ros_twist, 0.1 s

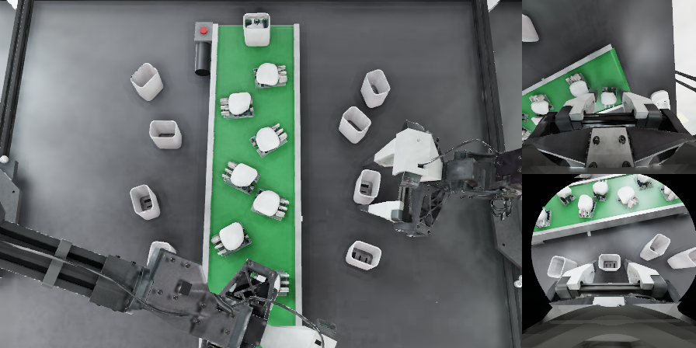R 51 -177 32, 12 69 -71, 98 -18 -1, 63. L -153 14 54, 1 -1 -100, -91 41 -2, 49. Camera -155 -24 817, 28 2 -96, 0 -100 -2

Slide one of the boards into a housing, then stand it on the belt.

right_twist: {linear: {x: -0.003, y: 0.003, z: 0.005}, angular: {x: 0.00, y: 0.00, z: 0.00}}
right_gripper: {position: 0.063}
left_twist: {linear: {x: -0.002, y: -0.003, z: 0.003}, angular: {x: 0.00, y: 0.00, z: 0.00}}
left_gripper: {position: 0.048}
